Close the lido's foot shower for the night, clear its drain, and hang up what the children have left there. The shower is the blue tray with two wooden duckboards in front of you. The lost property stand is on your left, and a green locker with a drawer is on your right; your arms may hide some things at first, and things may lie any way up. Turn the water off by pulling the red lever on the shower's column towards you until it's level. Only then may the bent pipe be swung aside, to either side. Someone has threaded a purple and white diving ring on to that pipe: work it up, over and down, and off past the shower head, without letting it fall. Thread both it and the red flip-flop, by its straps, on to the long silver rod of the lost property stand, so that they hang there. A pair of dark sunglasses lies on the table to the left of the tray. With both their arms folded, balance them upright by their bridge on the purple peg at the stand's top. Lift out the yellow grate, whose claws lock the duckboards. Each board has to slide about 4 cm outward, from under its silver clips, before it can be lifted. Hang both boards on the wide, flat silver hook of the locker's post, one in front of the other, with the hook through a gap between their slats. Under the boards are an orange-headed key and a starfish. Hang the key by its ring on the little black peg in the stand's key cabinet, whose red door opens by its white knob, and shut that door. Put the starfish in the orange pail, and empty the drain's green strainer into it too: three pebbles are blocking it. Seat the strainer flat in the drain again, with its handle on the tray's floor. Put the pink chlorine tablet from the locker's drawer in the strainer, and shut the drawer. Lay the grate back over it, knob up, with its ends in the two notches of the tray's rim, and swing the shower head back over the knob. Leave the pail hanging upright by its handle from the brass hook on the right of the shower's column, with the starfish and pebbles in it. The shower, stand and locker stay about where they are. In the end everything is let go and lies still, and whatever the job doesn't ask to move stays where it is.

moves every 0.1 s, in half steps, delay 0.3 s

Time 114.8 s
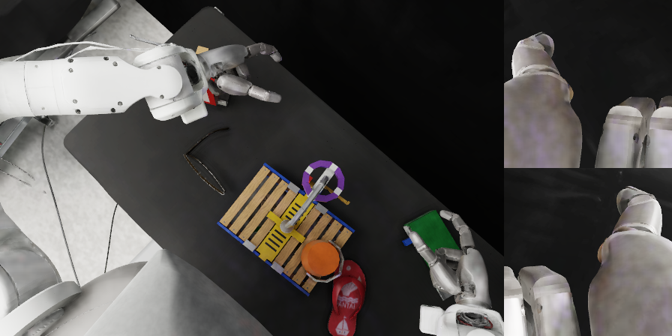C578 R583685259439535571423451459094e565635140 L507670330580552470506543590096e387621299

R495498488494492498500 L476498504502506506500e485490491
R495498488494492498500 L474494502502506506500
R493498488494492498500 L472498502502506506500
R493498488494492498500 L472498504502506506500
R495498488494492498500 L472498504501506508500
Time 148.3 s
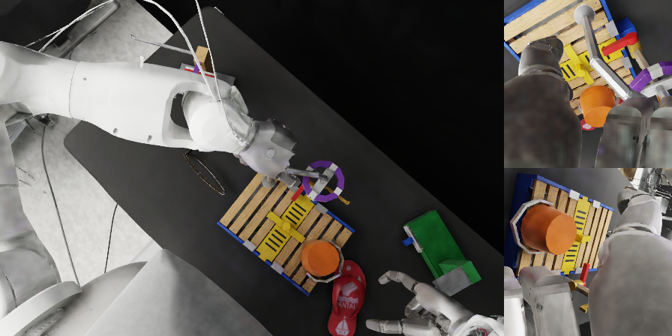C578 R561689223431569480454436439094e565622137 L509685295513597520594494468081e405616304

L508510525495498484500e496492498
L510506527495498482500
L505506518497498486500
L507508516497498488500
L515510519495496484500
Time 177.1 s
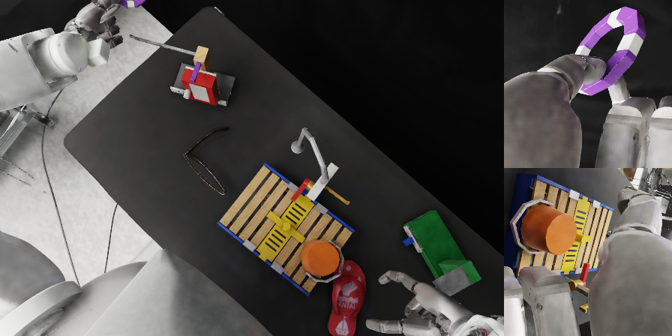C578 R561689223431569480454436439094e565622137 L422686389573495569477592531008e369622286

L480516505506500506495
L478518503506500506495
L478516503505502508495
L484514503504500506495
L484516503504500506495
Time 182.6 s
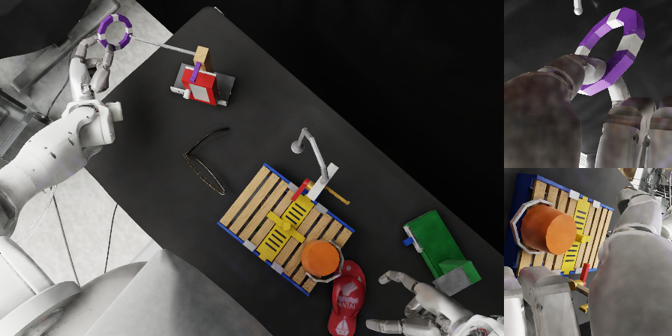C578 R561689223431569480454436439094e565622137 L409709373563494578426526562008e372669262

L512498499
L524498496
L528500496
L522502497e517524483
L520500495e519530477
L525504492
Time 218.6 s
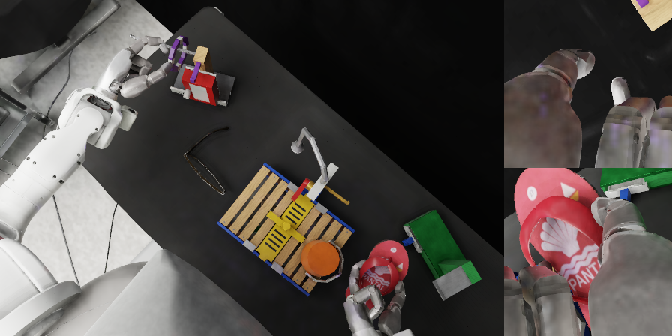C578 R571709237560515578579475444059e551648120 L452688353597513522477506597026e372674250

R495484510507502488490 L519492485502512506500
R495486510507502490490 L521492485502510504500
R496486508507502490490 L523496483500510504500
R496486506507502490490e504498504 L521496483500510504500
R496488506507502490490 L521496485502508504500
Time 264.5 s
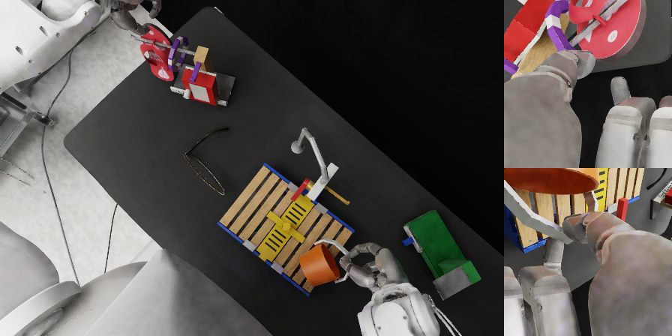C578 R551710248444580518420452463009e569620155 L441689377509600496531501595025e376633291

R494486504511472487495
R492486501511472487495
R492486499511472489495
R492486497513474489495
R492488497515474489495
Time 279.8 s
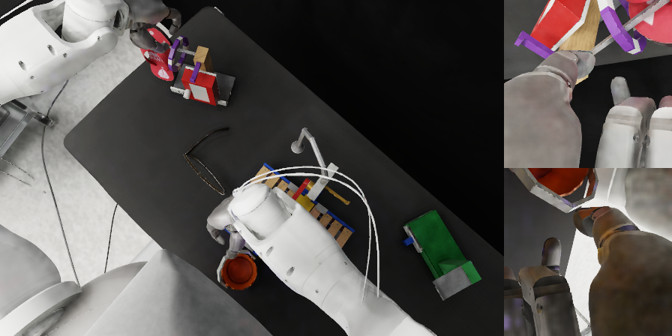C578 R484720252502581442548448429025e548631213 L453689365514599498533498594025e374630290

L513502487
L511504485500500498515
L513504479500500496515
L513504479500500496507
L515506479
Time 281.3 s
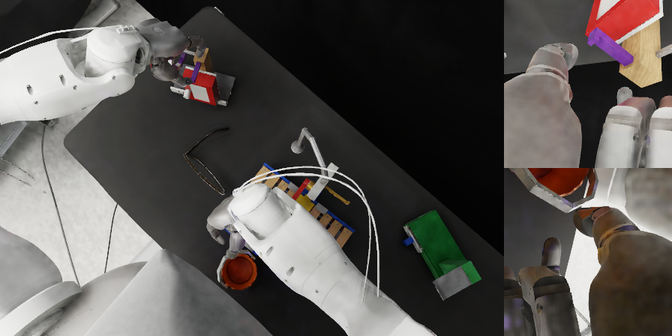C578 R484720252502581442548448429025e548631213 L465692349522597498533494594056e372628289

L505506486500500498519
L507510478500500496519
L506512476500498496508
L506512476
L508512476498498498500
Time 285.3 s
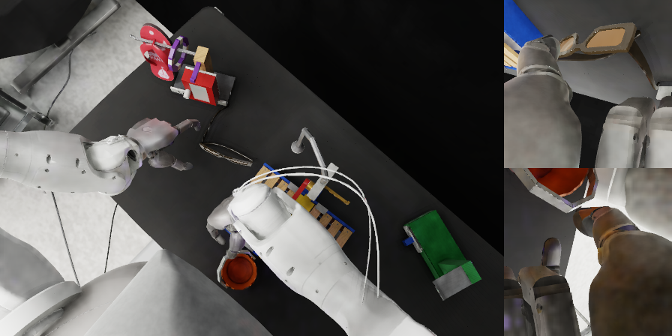C578 R484720252502581442548448429025e548631213 L458728313546588494517497598085e371632287

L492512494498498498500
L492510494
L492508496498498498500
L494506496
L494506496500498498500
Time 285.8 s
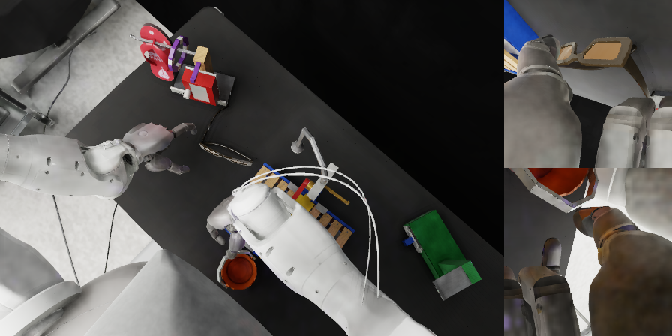C578 R484720252502581442548448429025e548631213 L456731312548587494515499599085e370633286

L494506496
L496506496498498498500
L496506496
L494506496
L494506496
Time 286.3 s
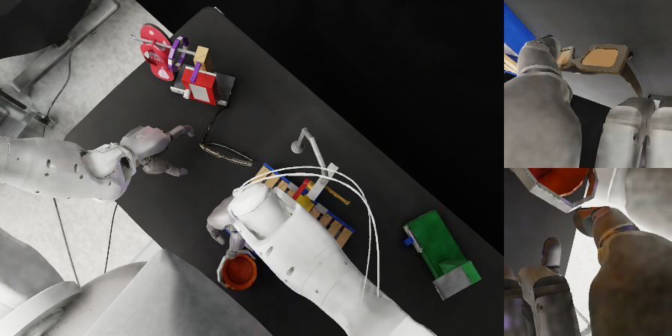C578 R484720252502581442548448429025e548631213 L454732311550586494513499599085e370634286

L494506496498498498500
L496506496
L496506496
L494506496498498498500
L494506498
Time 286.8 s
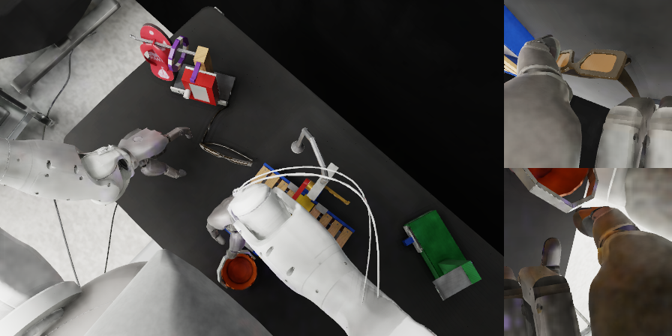C578 R484720252502581442548448429025e548631213 L453734310551586494512500599085e370634286

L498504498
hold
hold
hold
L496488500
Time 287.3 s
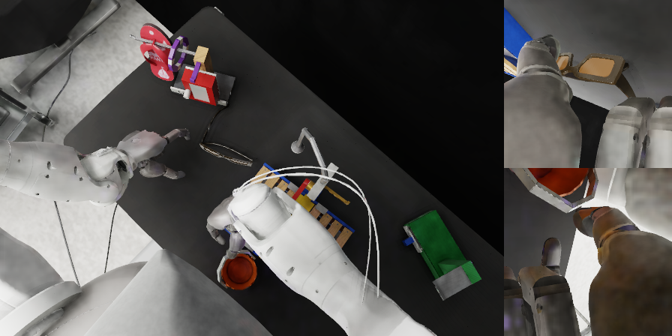C578 R484720252502581442548448429025e548631213 L452735309552585493511501599085e370634286

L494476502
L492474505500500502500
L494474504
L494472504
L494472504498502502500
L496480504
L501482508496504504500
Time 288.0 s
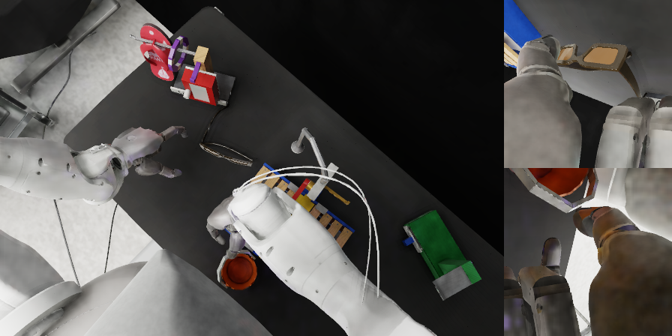C578 R484720252502581442548448429025e548631213 L451728310551586493511502599085e369628286

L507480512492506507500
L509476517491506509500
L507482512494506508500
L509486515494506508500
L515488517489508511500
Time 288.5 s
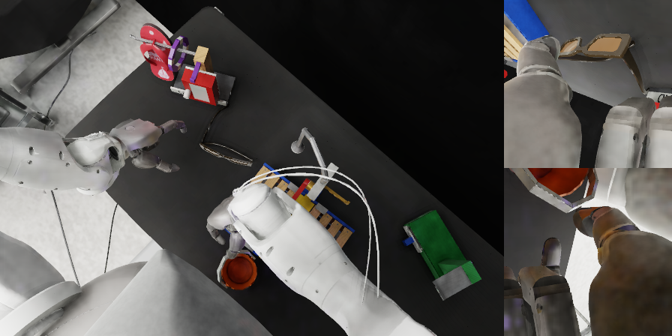C578 R484720252502581442548448429025e548631213 L451723312546588486515508599085e369622286

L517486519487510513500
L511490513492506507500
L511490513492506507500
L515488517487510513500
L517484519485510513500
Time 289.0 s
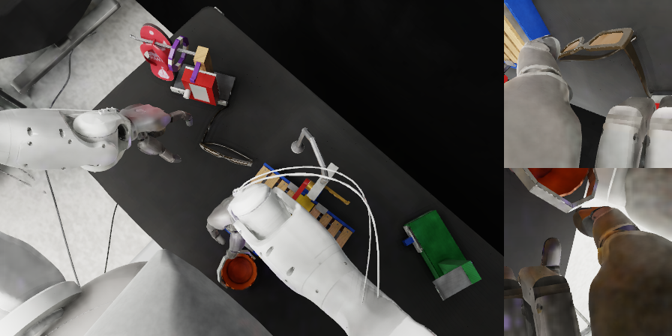C578 R484720252502581442548448429025e548631213 L454720316537590475520518596085e369622286

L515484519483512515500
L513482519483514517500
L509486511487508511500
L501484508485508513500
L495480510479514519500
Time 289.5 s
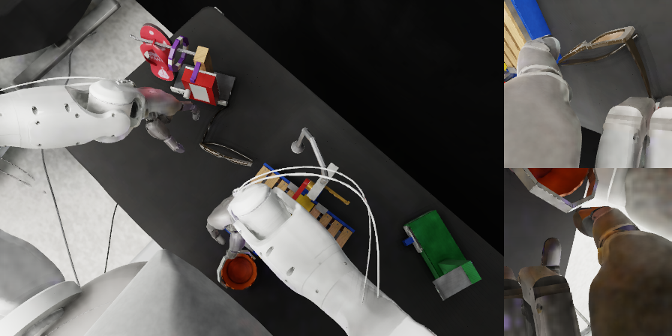C578 R484720252502581442548448429025e548631213 L457716321519589459527536589085e371627288

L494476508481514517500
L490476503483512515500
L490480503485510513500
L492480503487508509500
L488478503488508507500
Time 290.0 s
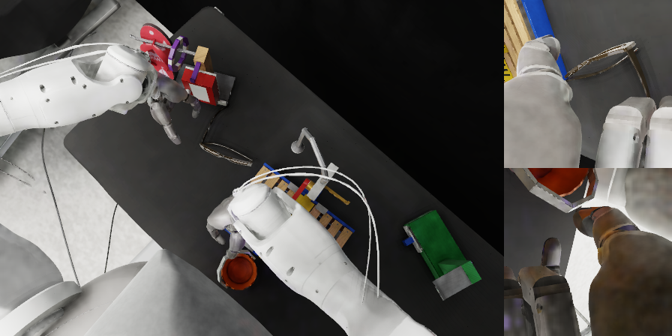C578 R484720252502581442548448429025e548631213 L455711323501582443529554579085e375634290

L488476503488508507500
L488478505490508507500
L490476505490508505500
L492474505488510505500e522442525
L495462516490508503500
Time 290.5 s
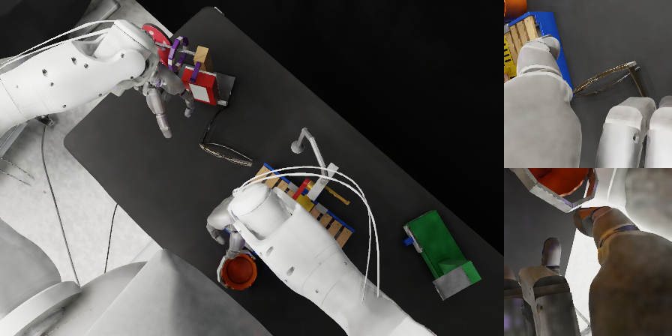C578 R484720252502581442548448429025e548631213 L452705324490575434529565570085e378636292

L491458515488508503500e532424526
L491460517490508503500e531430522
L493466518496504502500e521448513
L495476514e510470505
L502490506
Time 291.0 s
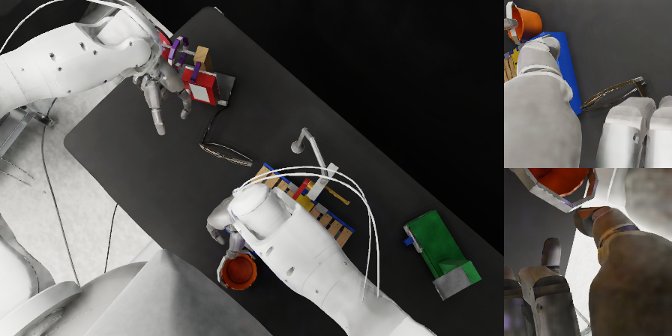C578 R484720252502581442548448429025e548631213 L450702323481567428531574560085e383628296

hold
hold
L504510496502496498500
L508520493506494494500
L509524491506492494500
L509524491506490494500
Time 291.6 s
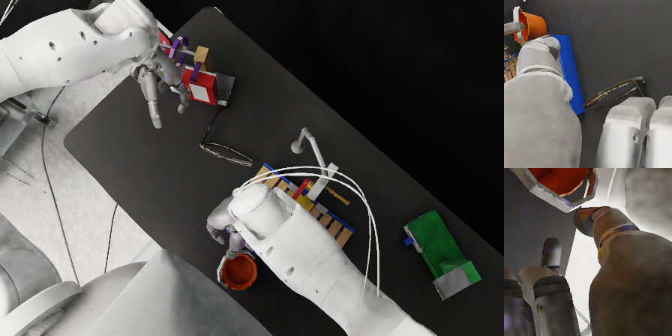C578 R484720252502581442548448429025e548631213 L450700325482568429531573561085e384623297

L507524490506492494500
L506522492506494494500
L508522493506492494500
L508524493506490492500
L508526493508490493500
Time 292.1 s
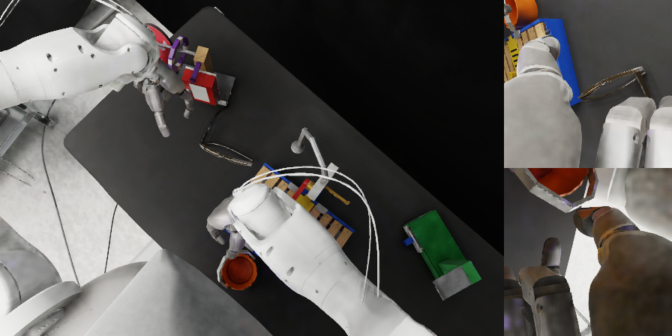C578 R484720252502581442548448429025e548631213 L453706323491573432531567568085e381624295

L508524493508490495500
L508522495506490494500
L508524495506488492500
L510526495509488491500
L510526497509488491500
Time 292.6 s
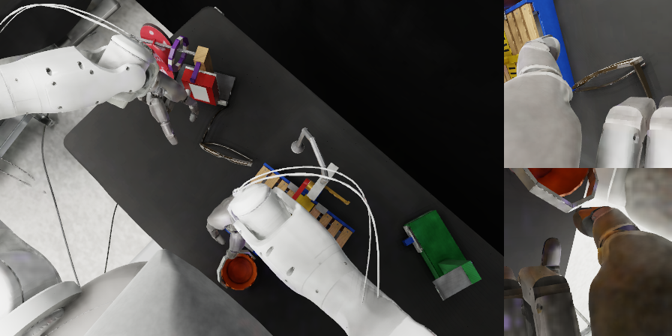C578 R484720252502581442548448429025e548631213 L456712321502578438528559575085e379625294

L508526497508488493500
L504516496506492496500
L504516498506492494500
L508522499509488491500
L508526497511486491500
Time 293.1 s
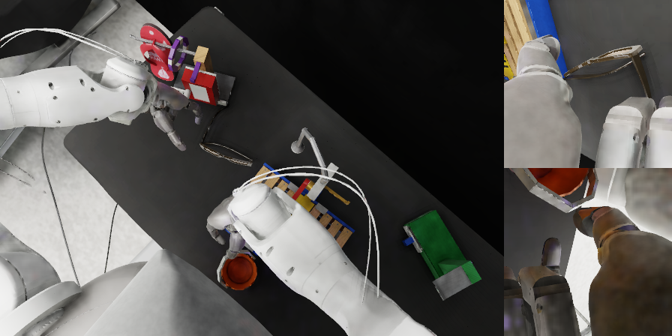C578 R484720252502581442548448429025e548631213 L458718320514582445524551582085e377626293

L506522498508488493500
L504520498506488492500
L504520498509488491500
L504520498509488491500
L504518500508488493500
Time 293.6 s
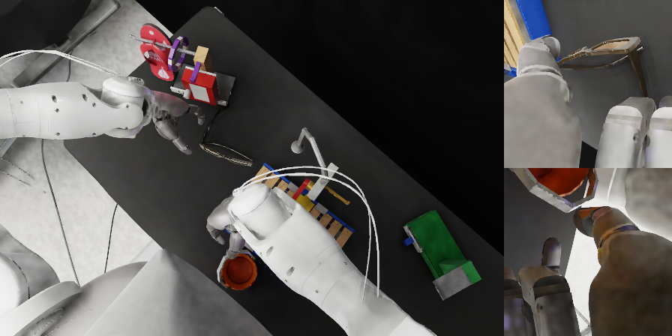C578 R484720252502581442548448429025e548631213 L460724320528584454518542589085e377627292

L504516498508488493500
L504516498509488491500
L502516498509488491500
L502512498506490492500
L502508498504494496500
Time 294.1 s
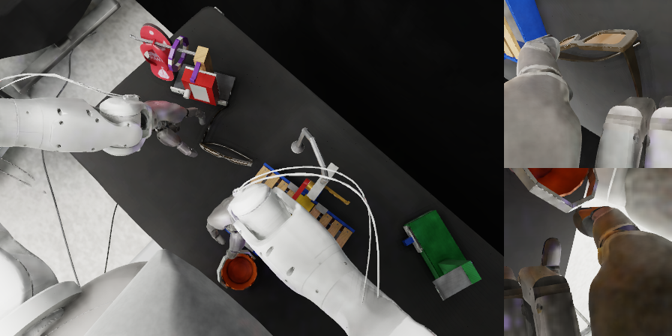C578 R484720252502581442548448429025e548631213 L461729320540585466510533594085e378628293

L502508498504492494500
L502510498506488492500
L502510496506490492500
L500508498506492492500
L500508498506492494500
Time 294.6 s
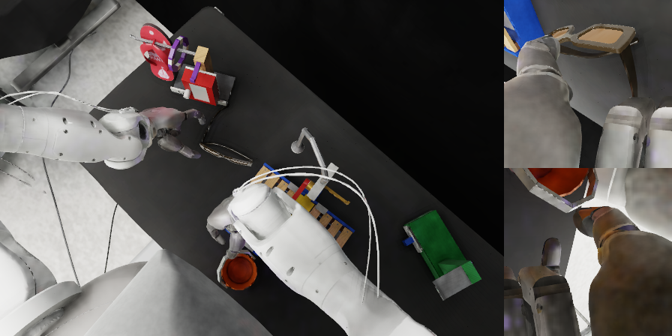C578 R484720252502581442548448429025e548631213 L462731319549584475504526596085e379629294

L502508498506490494500
L502508498509488491500
L500510496509486491500
L500510496506488492500
L500508498509488491500
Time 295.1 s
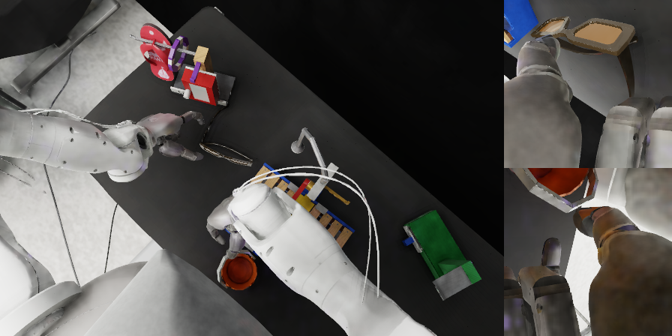C578 R484720252502581442548448429025e548631213 L463733319557581487496519598085e381632295

L500508498509488491500
L502508496509488491500
L502508496509488491500
L500506496504494496500
L494506496
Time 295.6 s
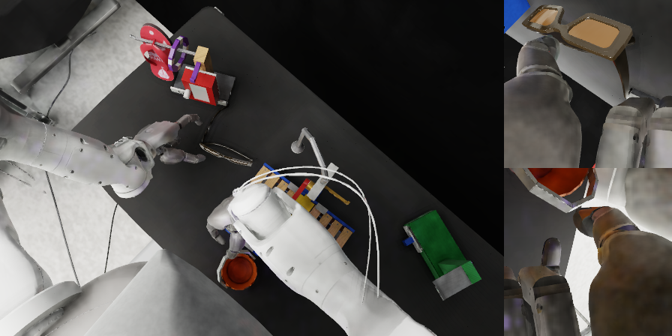C578 R484720252502581442548448429025e548631213 L463735319565576501485512598085e385635296

hold
hold
L506506502
L510512505498500500500
L510512503
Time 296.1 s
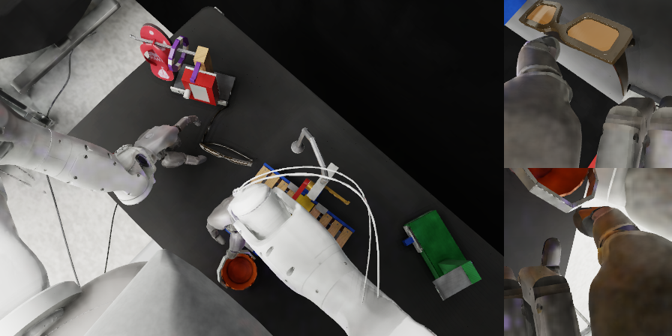C578 R484720252502581442548448429025e548631213 L463736318566575504483510598085e386638296

L510510503
L510510503
L508510503498500500500e496514494
L504506500e489512491
L496510498
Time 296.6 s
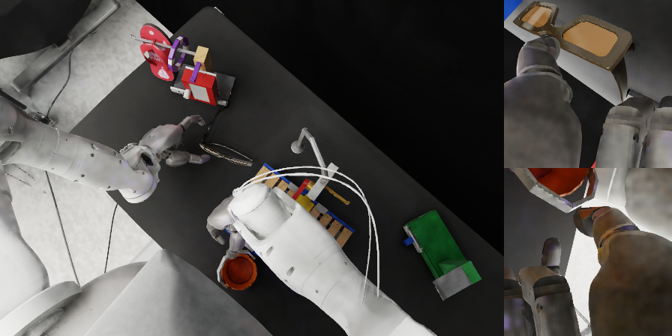C578 R484720252502581442548448429025e548631213 L465738320566575503482511598085e387640297

L504508502
L506506500
L506506500
L506506502
L506506500498502500500e493512492
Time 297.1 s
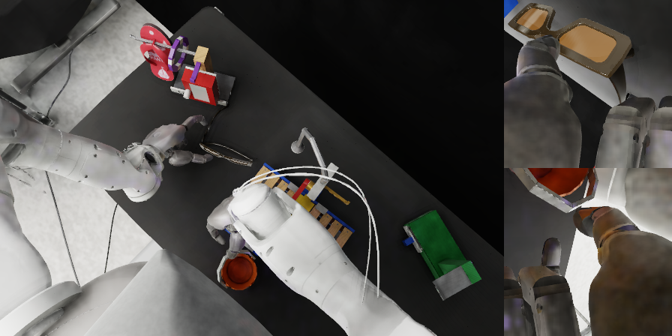C578 R484720252502581442548448429025e548631213 L466740320566575503482512598085e387643296

L504506500e491512491
L496510498
L504506500
L506506500
L504506500
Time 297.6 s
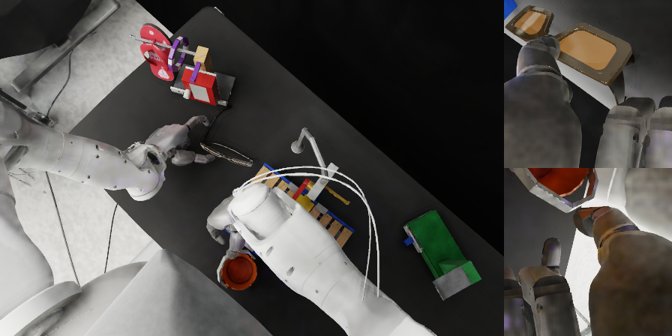C578 R484720252502581442548448429025e548631213 L468741321566575502483512598085e387645295

L504506500
L506506498e495514492
L504502498500500498493e493512492
L496504498500500500493
L498500500500500500487
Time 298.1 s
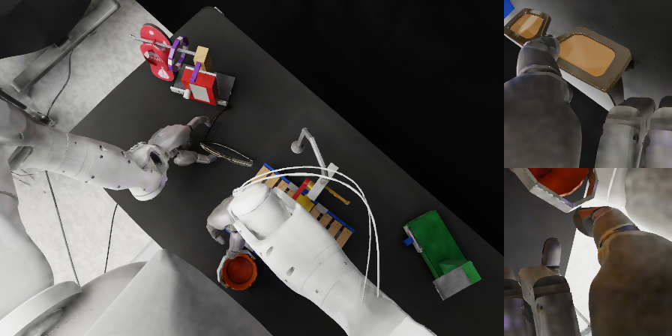C578 R484720252502581442548448429025e548631213 L470742321566575502483512598085e388646295

L500500500500500500487
L500500500500500500487
L500500500500500500487
L500500500500500500487
L500500500500500500487
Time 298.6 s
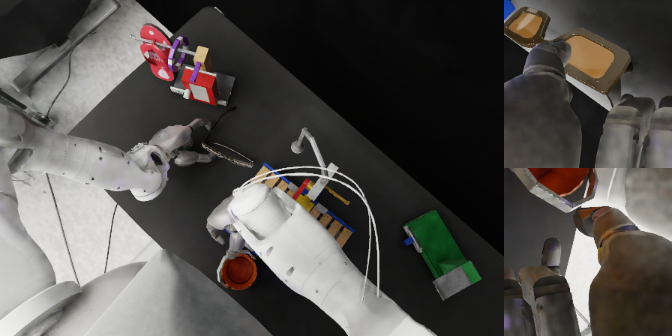C578 R484720252502581442548448429025e548631213 L469743321566575502483512598062e388647294

L500500500500500500487
L500500500500500500487
L500500500500500500487
L500500500500500500487
L500500500500500500487
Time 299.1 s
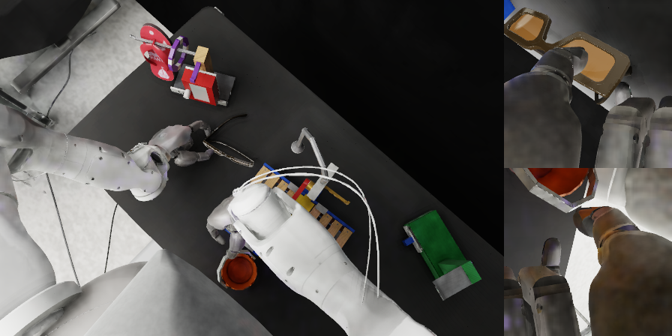C578 R484720252502581442548448429025e548631213 L469743321566575502483512598032e388647294

L500500500500500500490
L500500500500500500491
L500500500500500500495
L500500500500500500495
L500500500500500500495
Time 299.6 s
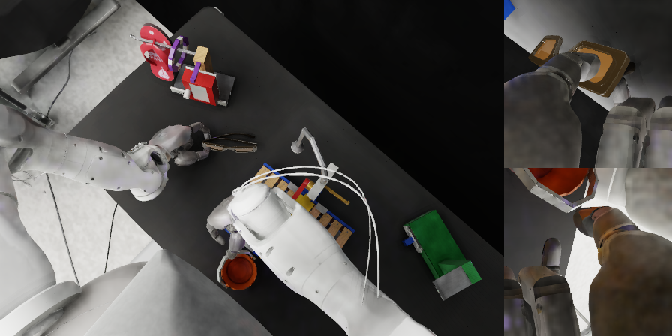C578 R484720252502581442548448429025e548631213 L469743321566575502483512598017e388647294

hold
hold
hold
L498502500500500500514
L496502498500500500508
L494502496500500500522
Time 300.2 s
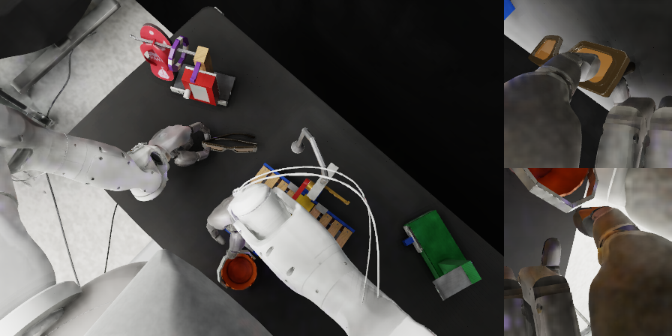C578 R484720252502581442548448429025e548631213 L469743321566575502483512598017e388647294

L494502496500500500522
L502500498502504504515
L508498501506508506507
L510496503506508506500e496504496
L510498501504508506500e494506496
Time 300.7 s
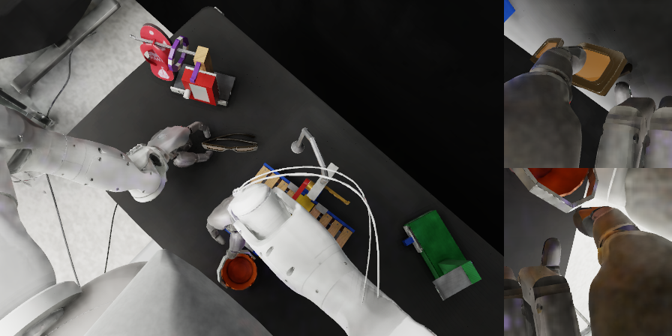C578 R484720252502581442548448429025e548631213 L468743320565576501484512598044e387647294

L506500500504508506500
L508498503504506506500
L506500502504504504500
L506500500504506504506
L506498500502506504506
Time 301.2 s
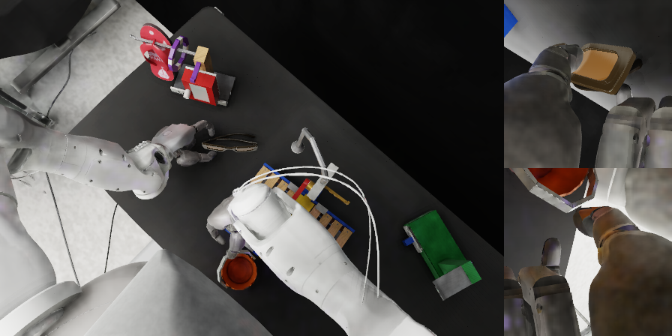C578 R484720252502581442548448429025e548631213 L471743321561579500491506599046e387647294

L508498501502506504500
L506498500504506504500
L506498500504506504500
L508500501504506506500
L508498501504506504500
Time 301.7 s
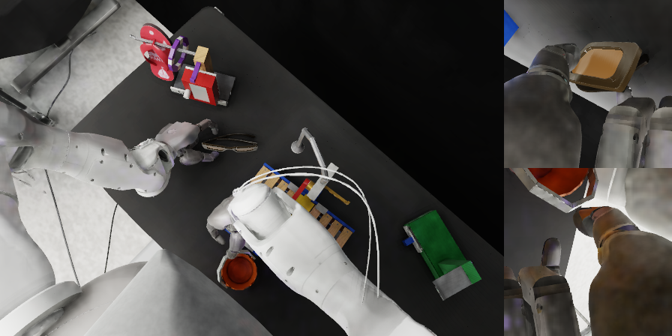C578 R484720252502581442548448429025e548631213 L473742321558582500496503600051e388647295

L508498501504506504500e496506496
L506500500504506504500e494506496
hold
hold
hold
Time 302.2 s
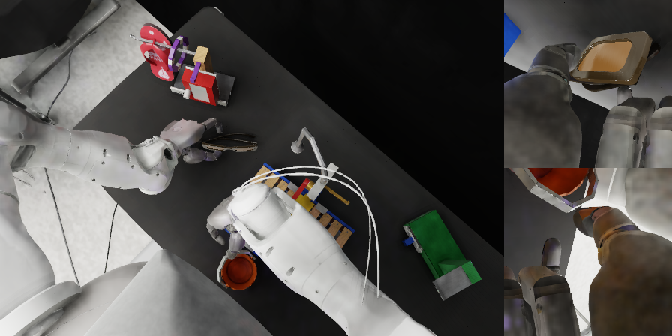C578 R484720252502581442548448429025e548631213 L475742321554584499502500600051e389647295

hold
L498500498500498500492
L498500494500498500492
L500498494500498500484
L498498494500498500484
L498500496500498500484
L498502498500498500484
